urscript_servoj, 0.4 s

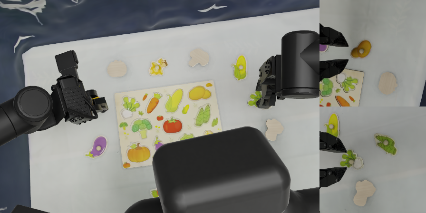R joints -98 -55 126 -125 117 -61 -7, 295 -251 53, 0 0 -100, -98 18 0, 34. L joints -71 66 -103 -121 141 16 59, 320 213 57, 9 -7 -99, 18 -98 9, 30. Camera 78 65 1139, 21 -3 -98, -13 -99 0
servoj([-1.7038, -0.9523, 2.2035, -2.1887, 2.0477, -1.0628, -0.1155]) # right
rq_move(174) # right
servoj([-1.2318, 1.1564, -1.7901, -2.1038, 2.4550, 0.2759, 1.0350]) # left
rq_move(183) # left

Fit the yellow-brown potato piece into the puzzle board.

servoj([-1.2625, 1.0702, -1.7826, -1.9941, 2.5464, 0.3403, 1.1102]) # left
rq_move(182) # left
